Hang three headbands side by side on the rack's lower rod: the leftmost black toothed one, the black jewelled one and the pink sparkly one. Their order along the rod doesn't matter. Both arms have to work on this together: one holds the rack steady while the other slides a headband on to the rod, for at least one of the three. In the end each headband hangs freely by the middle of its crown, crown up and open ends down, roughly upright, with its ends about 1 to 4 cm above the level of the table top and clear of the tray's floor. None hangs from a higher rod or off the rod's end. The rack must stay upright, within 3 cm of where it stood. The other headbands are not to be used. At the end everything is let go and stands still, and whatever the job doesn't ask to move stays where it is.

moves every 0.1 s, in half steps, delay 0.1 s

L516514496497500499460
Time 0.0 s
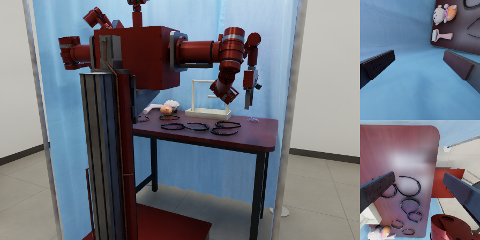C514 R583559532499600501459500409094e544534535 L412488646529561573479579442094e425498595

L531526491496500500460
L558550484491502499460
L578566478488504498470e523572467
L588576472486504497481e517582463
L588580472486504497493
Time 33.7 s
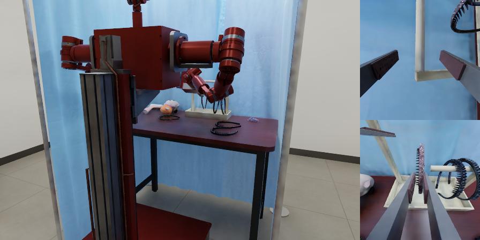C514 R537561653536543583592499461013e538544530 L532539683575524562490596476064e420527594

L500504500501500502460
L500500500500500500460
L500500500500500500466
L500500500500500500484
L500500500500500500484
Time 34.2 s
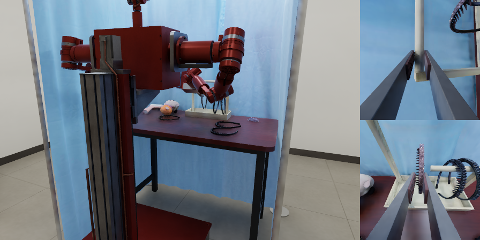C514 R537561653535543583592499461013e540546529 L532539683575524562489596476017e420527594

L500500500500500500484
R518508490497500499490
R535516481
R556530472499502498490
R566538466498504496490
R546538476
R519534490
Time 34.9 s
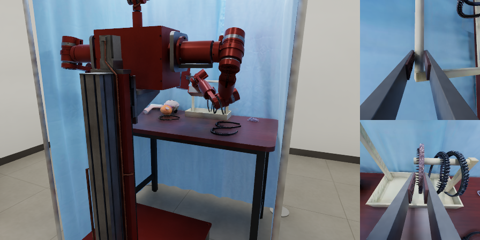C514 R549568647538543582591497459013e545551525 L532539683575524562489596476017e420527594

R506516498
hold
hold
hold
R500502500500500500517 L500500500500500500540
R500502500500500500517 L500500500500500500540
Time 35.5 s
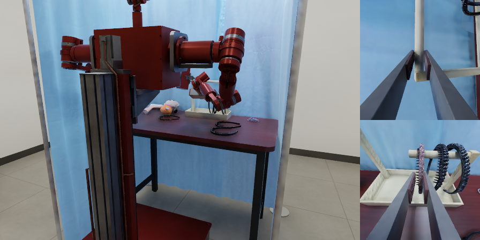C514 R549570647537543582592497460024e546553523 L532539683575524562489596476036e420527594

R500500500498500501510 L500500500500500500540
L500500500500500500533
L500500500500500500517
L500500500500500500505
hold
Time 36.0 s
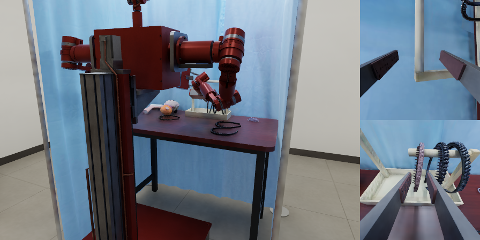C514 R549570647537544582592497460029e546553523 L532539683575524562489596476080e420527594

hold
hold
R494492485
R488484471
R476474449
R469464431
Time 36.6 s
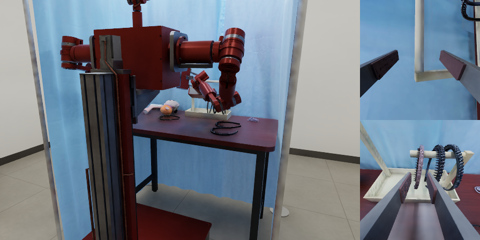C514 R545565639537544582592497460029e546555521 L532539683575524562489596476080e419528594

R473470442 L493498494
R480480458 L487496490
R491490480e514502496 L474496480
R498498494e521496504 L462492471
L453486466
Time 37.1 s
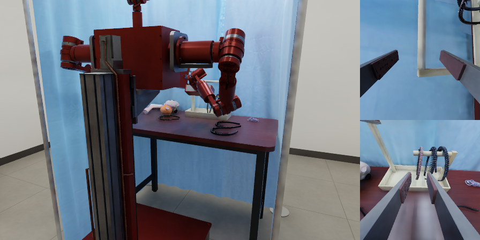C514 R542562631537544582591497460029e546558518 L527536678576523561490597476080e415534594

L450480465
L460484473
L473488481e474518505
L485496491e483506507
Re512498503 L496498500
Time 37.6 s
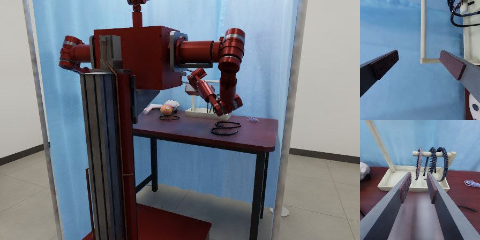C514 R542562631537544582591497460029e547558518 L519531671575523562490597476080e408542593

Re512498503
hold
hold
hold
hold
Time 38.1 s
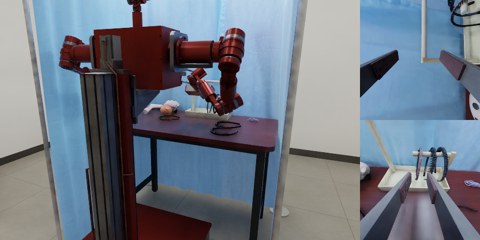C514 R542562631537544582591497460029e548557519 L519532672575523562490597476080e407543593

hold
hold
hold
hold
hold
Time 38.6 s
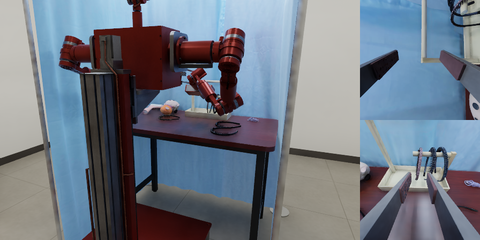C514 R542562631537544582591497460029e548557519 L519532672575523562490597476080e407543593

hold
hold
hold
hold
hold
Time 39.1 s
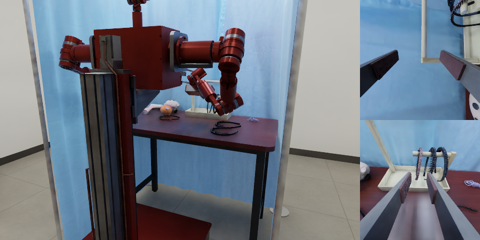C514 R542562631537544582591497460029e548557519 L519532672575523562490597476080e407543593

done
